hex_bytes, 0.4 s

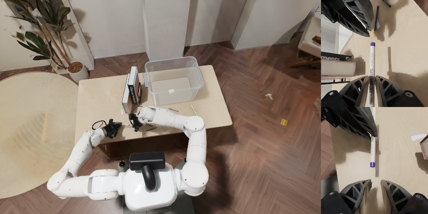R -204 1293 548, -49 87 9, 17 0 98, 21. L -301 1296 553, 54 59 60, -11 76 -64, 8. Camera 1360, 0 88 47, 100 0 0

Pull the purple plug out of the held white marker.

8D87E58767ED7DC83BC01800800800800800800FFF
